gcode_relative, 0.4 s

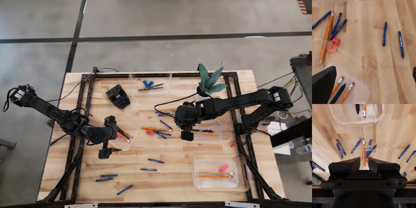R -3 -103 123, 5 42 -91, -99 12 0, 16. L -94 185 177, -6 -68 -73, -100 5 3, 79. Camera -307 7 1033, 42 1 -91, -1 -100 -2

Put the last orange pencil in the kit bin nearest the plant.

T1 G91 G1 X5.7 Y42.4 Z-38.5 A-13.8 B1.1 C-0.9 S16.4
T2 G91 G1 X0.0 Y0.0 Z0.0 A0.0 B0.0 C0.0 S79.4
